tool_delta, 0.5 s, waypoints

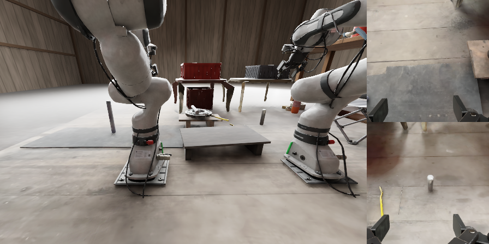R 666 30 963, 0 86 51, 100 0 0, 89. L -237 50 954, -2 89 46, 100 2 0, 89. Camera 436, 0 33 94, 100 0 0

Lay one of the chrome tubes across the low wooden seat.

L500497509500494490500
